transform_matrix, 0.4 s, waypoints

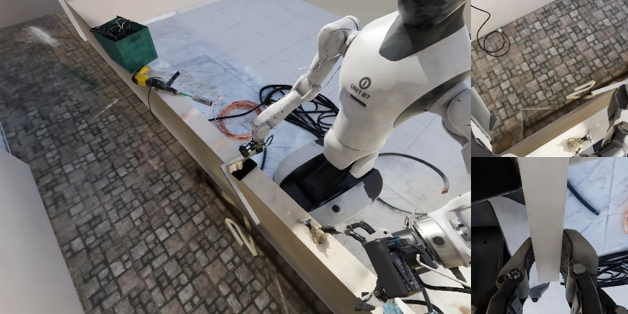R 270 -301 13, -1 0 -100, 0 -100 0, 26. L 556 335 645, 77 -24 -59, -29 -96 1, 120. Camera 742 273 1092, -26 -47 -84, -87 49 0
right matrix: 1.000 0.001 -0.008 0.270 0.001 -1.000 -0.003 -0.301 -0.008 0.003 -1.000 0.013; gripper: 0.026
left matrix: 0.570 -0.292 0.768 0.556 -0.169 -0.956 -0.238 0.335 0.804 0.006 -0.594 0.645; gripper: 0.120

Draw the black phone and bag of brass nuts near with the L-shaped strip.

right matrix: 1.000 0.005 -0.014 0.265 0.005 -1.000 0.002 -0.283 -0.014 -0.002 -1.000 0.012; gripper: 0.000
